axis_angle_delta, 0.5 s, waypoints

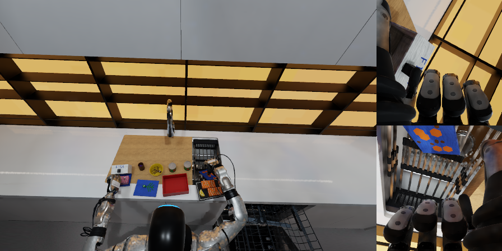R 391 -183 117, -4 16 -99, -98 -17 1, 52, tips -10 -63 143, -9 -130 145, 3 -82 91, 19 -84 92, 32 -91 84. L 311 386 106, 47 62 -62, 88 -32 35, 65, tips -9 62 141, -9 144 141, 6 89 85, 19 95 84, 32 100 78. Camera -66 -42 963, 71 -1 -71, 1 -100 3

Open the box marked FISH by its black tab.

right position: 0.0 0.0 0.0; rotation: 0.22 0.04 -0.97 0.1; gripper: 5.4; thumb: 0.0 0.0 0.0; index: 0.0 0.0 0.0; little: 0.0 0.0 0.0
left position: 1.1 0.5 -2.0; rotation: -0.27 0.79 0.55 0.1; gripper: 6.8; thumb: 0.0 0.1 0.0; index: 0.0 -0.1 0.0; ring: 0.0 0.0 0.0
